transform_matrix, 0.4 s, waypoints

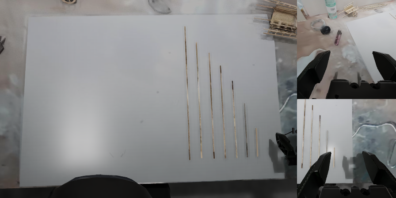R 181 -397 98, 55 3 -83, 4 -100 -1, 59. L 156 281 181, 77 -30 -57, -34 -94 3, 82. Camera 143 13 848, 14 -12 -98, 2 -99 12
right matrix: 0.832 0.044 0.554 0.181 0.031 -0.999 0.034 -0.397 0.554 -0.011 -0.832 0.098; gripper: 0.059
left matrix: 0.542 -0.342 0.768 0.156 -0.168 -0.939 -0.300 0.281 0.823 0.034 -0.566 0.181; gripper: 0.082

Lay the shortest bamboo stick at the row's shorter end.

done
